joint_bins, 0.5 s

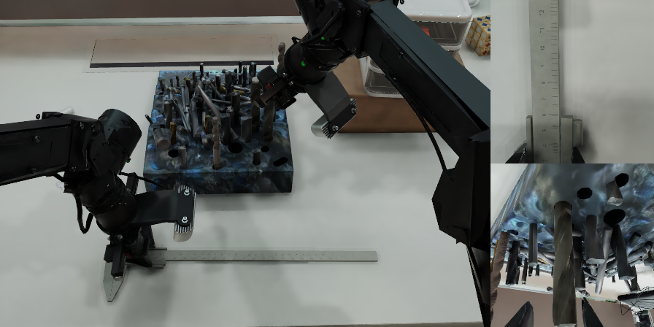R joints 23 130 132 -59 -12 159, 510 -67 158, 39 37 -84, -70 72 0, 33. L joints -20 111 74 -46 15 72, 328 131 14, -2 -29 -96, -100 5 1, 29. Camera -124 13 718, 66 -4 -75, -5 -100 1

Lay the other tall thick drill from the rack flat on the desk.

129 131 127 132 128 128 98 128 128 128 128 128 128 53
